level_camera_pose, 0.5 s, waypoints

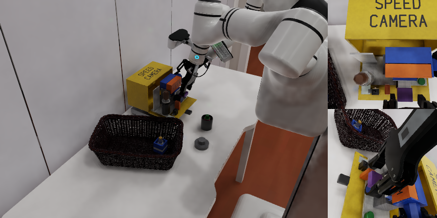R 61 586 1046, -80 55 -24, -60 -70 38, 28. L 86 594 961, -20 97 14, 55 -1 84, 45. Camera 731, 0 58 81, 100 0 0
R515646511420555476440430538028 L522649490480597514555499584045

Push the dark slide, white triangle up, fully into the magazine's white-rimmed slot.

R515647511420555476440430538000 L520652491480597514555500584044
